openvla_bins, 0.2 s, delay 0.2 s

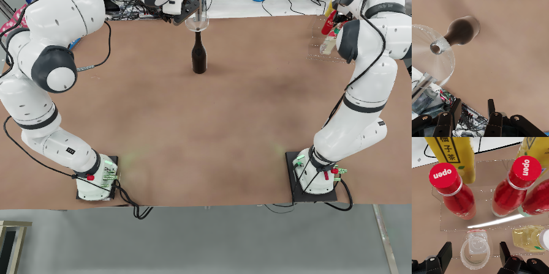R 712 -584 1237, 8 3 100, 98 18 -9, 70. L -143 -524 1028, -14 2 99, -73 68 -11, 40. Camera 1158, -1 -37 -93

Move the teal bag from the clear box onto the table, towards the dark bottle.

128 128 125 128 128 128 196 106 129 131 129 126 116 113
